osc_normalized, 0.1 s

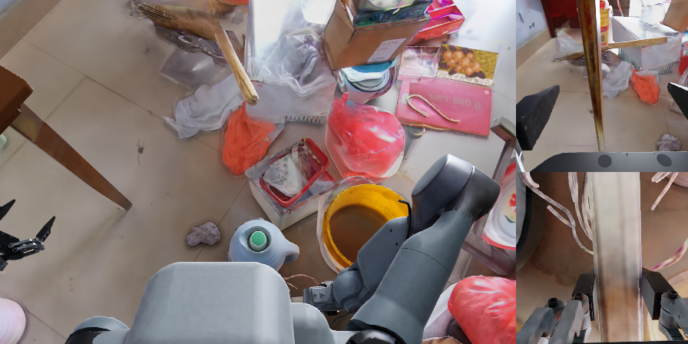R 141 -226 135, 0 13 -99, 100 8 1, 38. L 303 461 534, 90 -34 -28, -36 -93 -3, 101. Camera 39 -39 1431, 37 0 -93, 1 -100 0

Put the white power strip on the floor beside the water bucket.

[-0.007, 0.003, -0.088, 0.000, 0.000, 0.000, 1.00, 0.000, 0.000, 0.000, 0.000, 0.000, 0.000, -1.00]
